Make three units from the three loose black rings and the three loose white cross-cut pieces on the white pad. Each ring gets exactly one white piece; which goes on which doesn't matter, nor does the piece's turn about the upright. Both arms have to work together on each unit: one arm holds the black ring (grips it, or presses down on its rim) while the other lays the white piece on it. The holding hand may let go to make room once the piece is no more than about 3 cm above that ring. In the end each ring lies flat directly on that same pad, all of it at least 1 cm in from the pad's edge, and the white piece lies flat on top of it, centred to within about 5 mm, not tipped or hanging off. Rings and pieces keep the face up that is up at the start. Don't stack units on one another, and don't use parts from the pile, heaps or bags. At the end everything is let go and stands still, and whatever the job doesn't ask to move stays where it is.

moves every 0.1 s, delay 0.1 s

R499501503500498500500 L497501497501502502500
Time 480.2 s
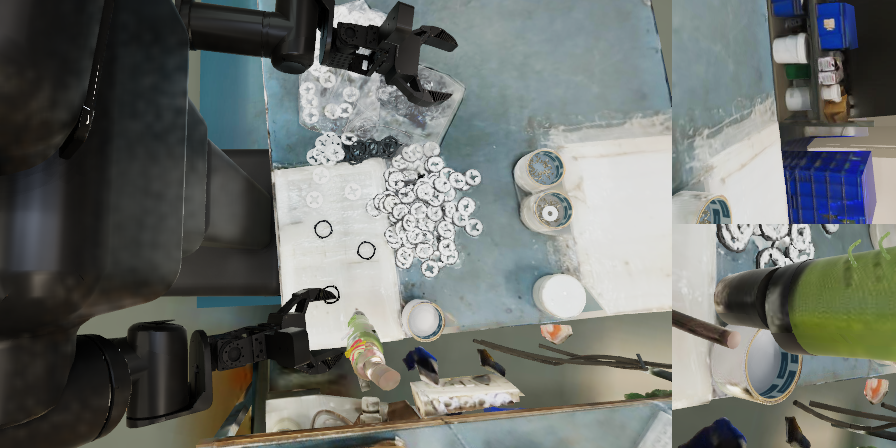C585 R504683219579561509513498401095e377611210 L562676338597523489488503401095e418641349

R497502506500497500500 L494502494502504505500
R494504510501495499500e501493473 L489502488503507508500e497492529
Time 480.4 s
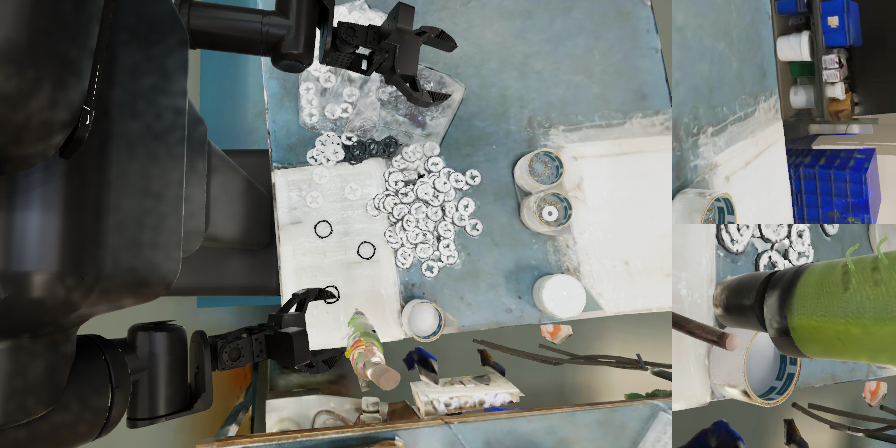C585 R504683220579560511515498401095e377611208 L561677337596527487486504401095e418640351

R492506514501493499500e503491465 L485502485504509510500e498490536
R490508516500491500492 L482503481507512512494
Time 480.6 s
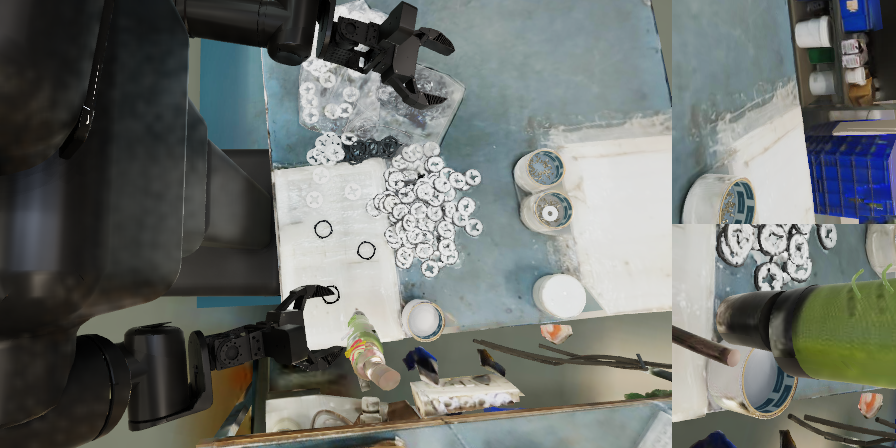C585 R503683221579559514518499402095e377610205 L559678335593532484482504402095e418639355

R490508518501491500492 L480503479507512514494
R490508518501491499486e505495478 L480502478507512514487
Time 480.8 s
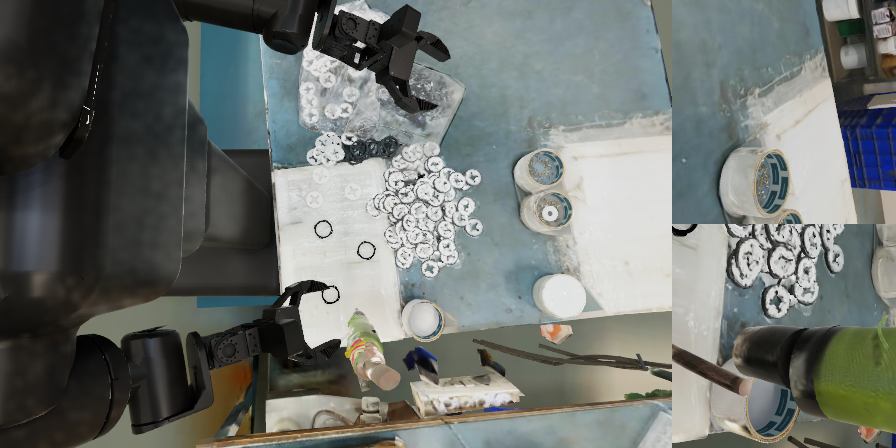C585 R501684226578559520526499403091e378608198 L554680331586545477471507405092e418637362

R489508518501490499489e506495477 L481501478507512513490
R489508518501490500485 L481501478508511513486
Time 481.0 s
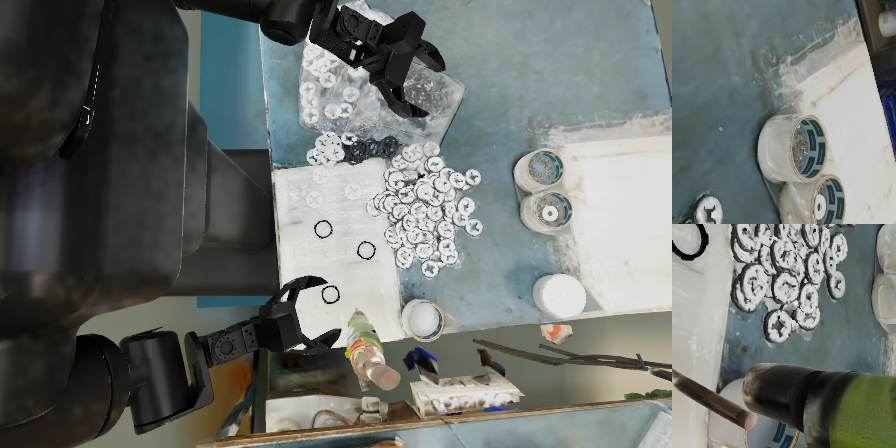C585 R499686229578558526532499405082e379607195 L549681327579555473462508408084e420636366

R489508518501491500489 L481501478509510513490
R490508518501491499485 L480501476509509514485
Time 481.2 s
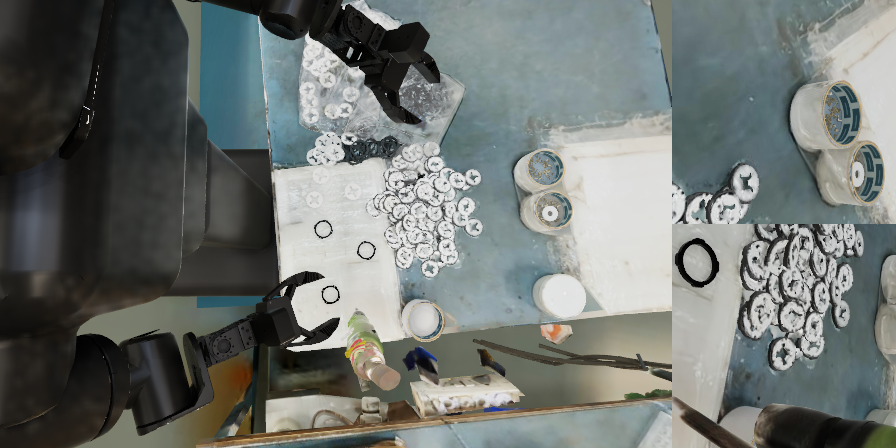C585 R497687232576557530537500407077e380607193 L546682324573563472457510410079e423636368

R490508518501490499490 L480501476509509514489
R490508518501490499486 L480501475509508514484
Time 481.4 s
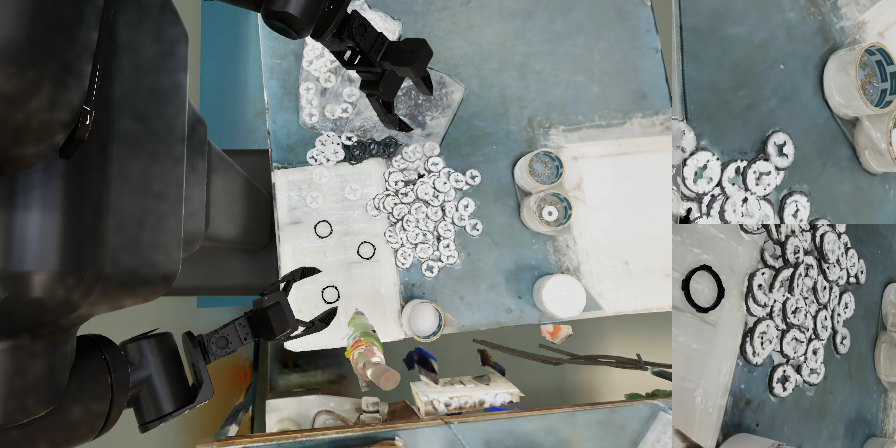C585 R495688235575556535543500410069e381607191 L541684319563572472451510414072e429636369

R491508518501491499490 L480502475509506514489
R490508517501491499489 L480501473509504515484
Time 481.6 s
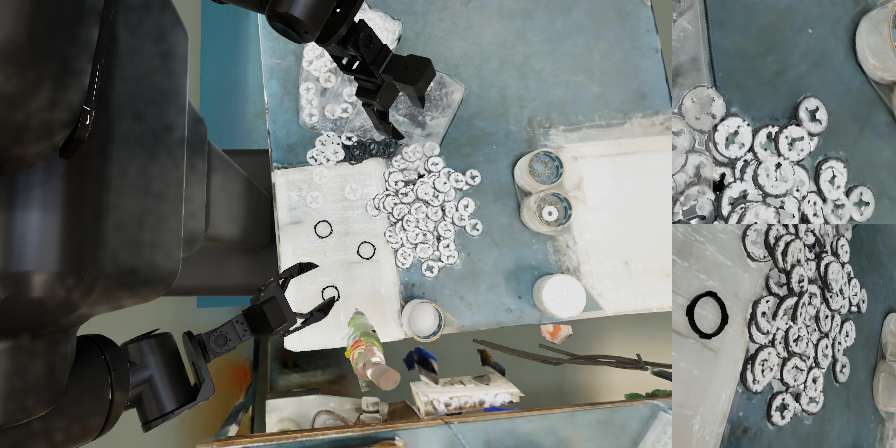C585 R493690240572555542550500413060e382608189 L535686314551583476445510417061e439638367

R491507517501490499493 L480502473510503515489
R491508517501490499500 L476505480513502519490e580478508
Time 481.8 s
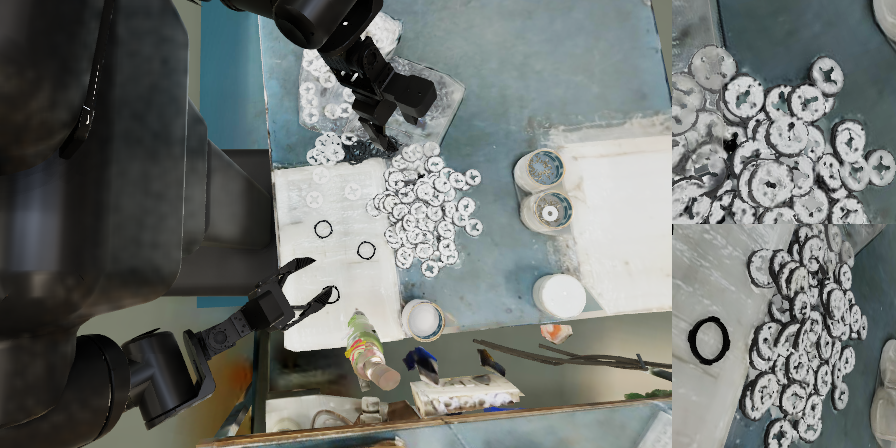C585 R492691242570555546555500416056e383608188 L533686309547585476443508418055e444638366

R491508517501491499500 L468503477515501524494e583478495
R490509517501491499500 L464501476517500527500e586474490
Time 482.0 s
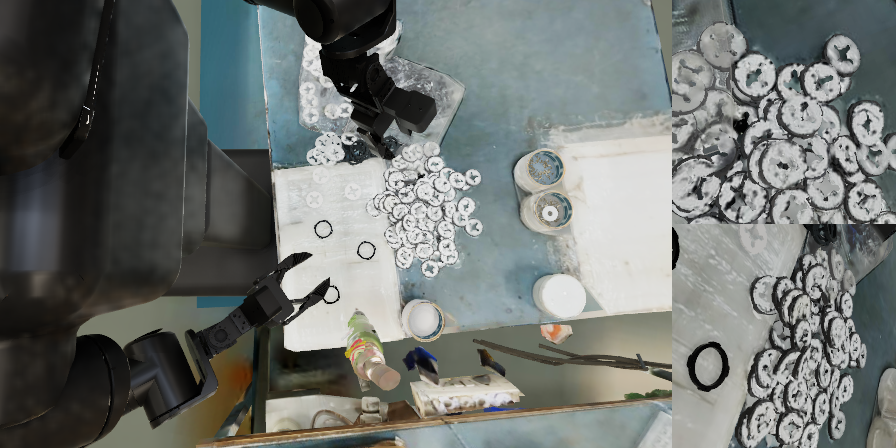C585 R490692245567554551560500420054e385609187 L530689305541588478442507419050e452636367

R490508518501491499500 L462500476519498531500e591465490
R491509517501490499500 L461501478520497533500e596455490
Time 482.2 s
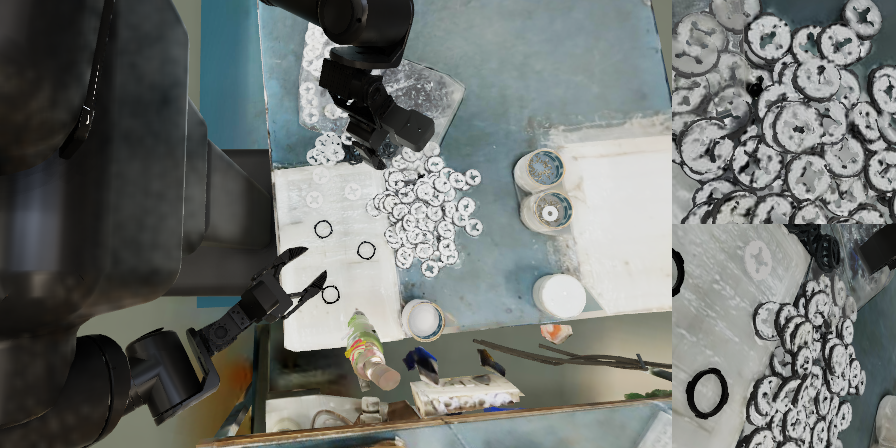C585 R488693249564553555565500424054e386610186 L526690300534592480440505420048e460634367

R491509516501491499500 L462504486522495535500e593450486
R495506509501495499500 L472506504522495528500e574454490
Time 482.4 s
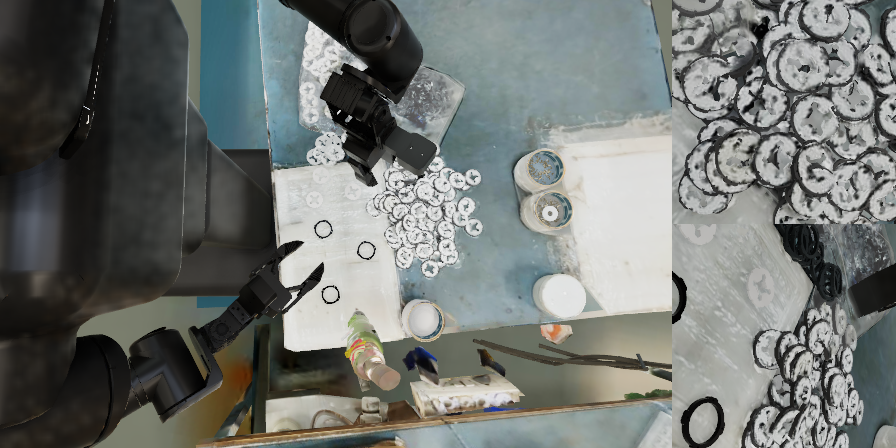C585 R486695252561552560570500429054e388611185 L520689291521596482439498421048e470630365

R496505507501496500500 L480511511520495518500e549467492
R497505505500496500500 L490512506512498506500e524482494
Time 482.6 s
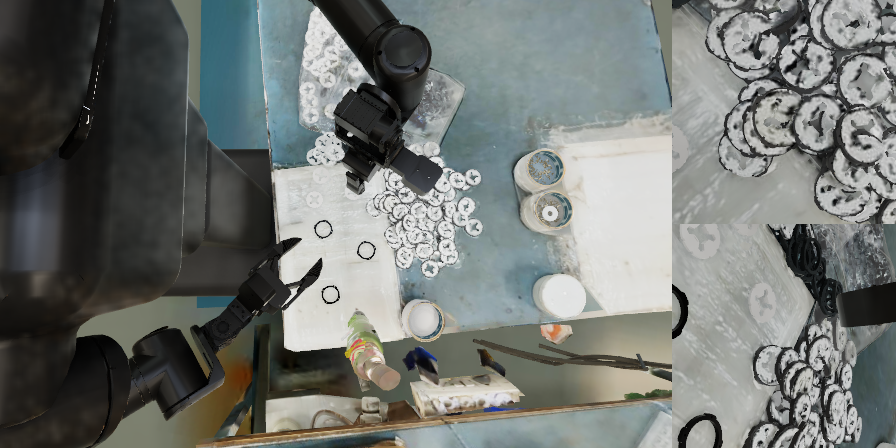C585 R485696254559551562572501431054e389612185 L514691291505600493442497418048e481624363

R498504505500497500500 L489509494503500501500
R498503504500498500500 L491506492
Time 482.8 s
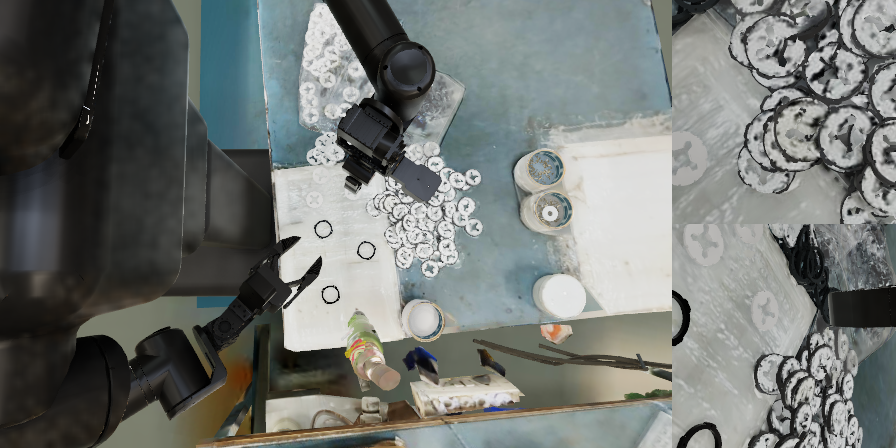C585 R485697255558551564574500433054e390613184 L512693291501600500443501418048e486621362

R498503503500498499500 L491505492e507494499
R497503503 L492505494e510490500
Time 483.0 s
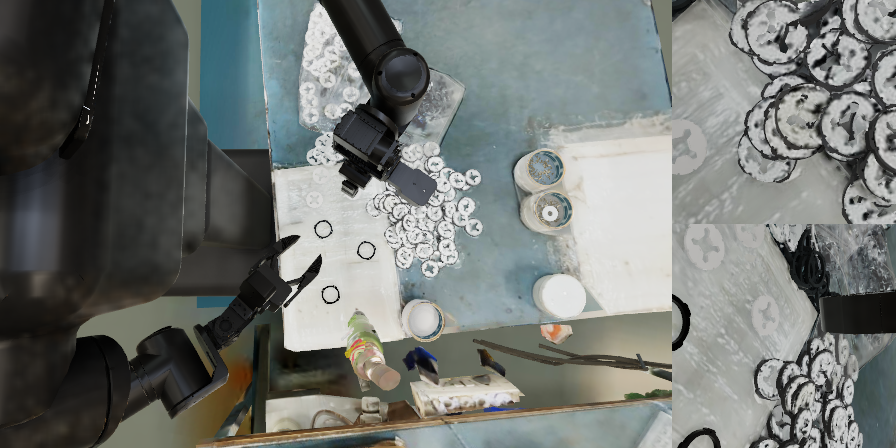C585 R485697256557550565575500434054e391614184 L510695289501600499444500417048e486620362

R497503503500498500500 L497503497
R498502503 L496503497
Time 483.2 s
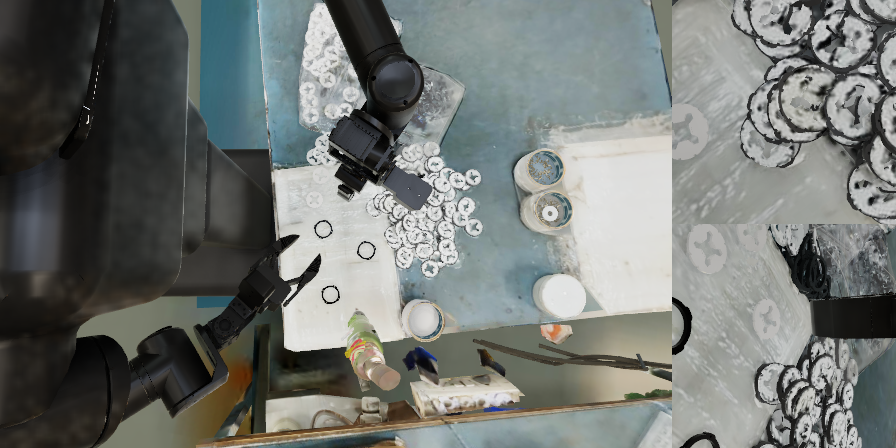C585 R484698256557551565575500434054e391614184 L509695288501600500443501417048e488619362

R499502502500498500500 L495503495e509492498
R498502502 L494503494e511489498
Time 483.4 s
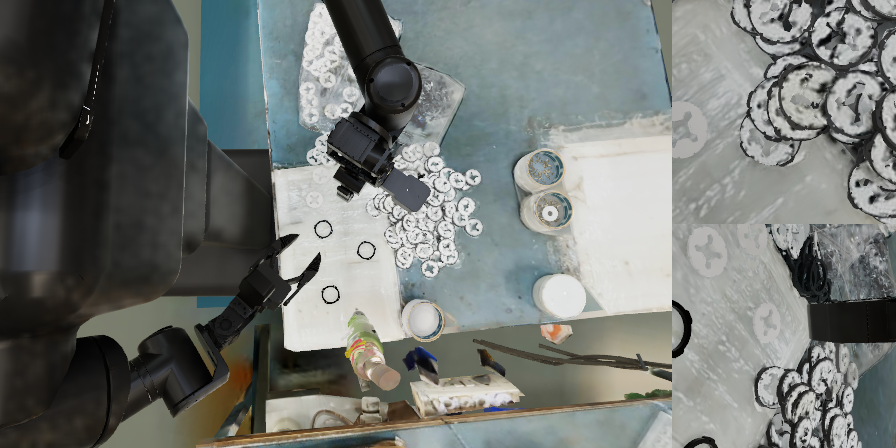C585 R484698256556550566576500435054e391614184 L508696287501600499444500417048e489618362

L499501499
hold
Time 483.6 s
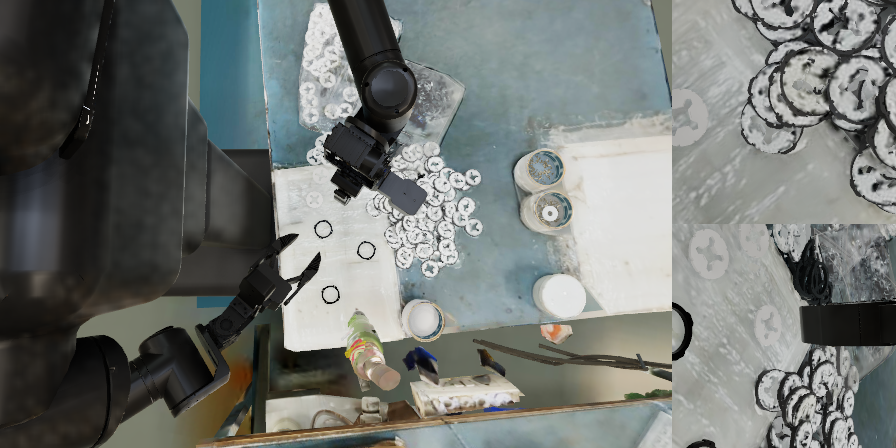C585 R484698257556550566576500435054e391614184 L508696287501600500444501417048e490617362

hold
hold
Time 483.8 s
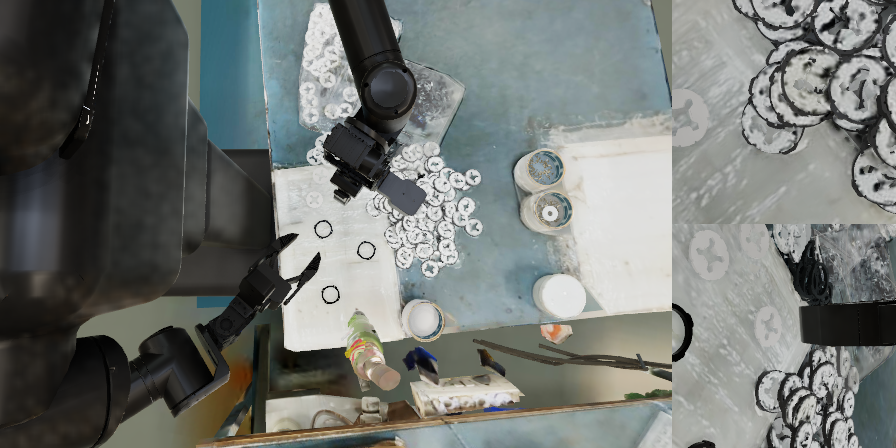C585 R484698257556551566576500436054e392614184 L508696287501600500443501418048e490616362

hold
R506504507 L500507499
R512508513 L501514499
R516510518 L500520500
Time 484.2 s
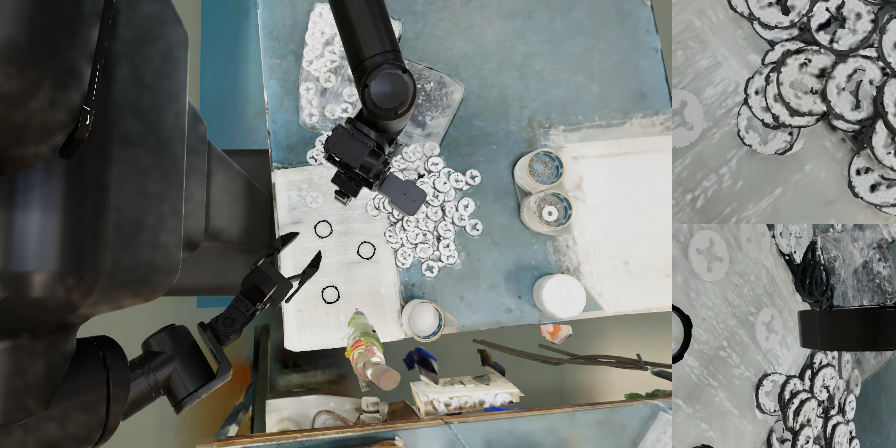C585 R486700259555551566577500436054e393617186 L508699286502600500443501418048e490617361

R517511519 L499522500e504499492
R515512517 L499521500e504499492
